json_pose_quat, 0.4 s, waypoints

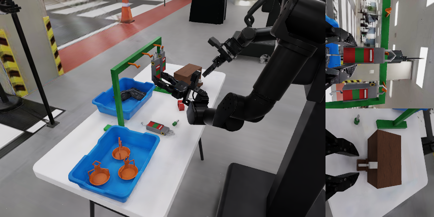R 373 -361 97, 56 -13 -82, -23 -97 0, 43. L 534 13 219, 95 -17 27, -17 -98 1, 44. Camera 114 933 721, 32 -76 -57, -92 -39 0
{"right": {"position": [0.373, -0.361, 0.097], "rotation": [0.033, 0.948, -0.112, 0.297], "gripper": 0.043}, "left": {"position": [0.534, 0.013, 0.219], "rotation": [0.072, 0.602, -0.051, 0.793], "gripper": 0.044}}

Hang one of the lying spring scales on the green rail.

{"right": {"position": [0.373, -0.361, 0.098], "gripper": 0.042}, "left": {"position": [0.556, 0.015, 0.217], "rotation": [0.066, 0.606, -0.043, 0.792], "gripper": 0.030}}
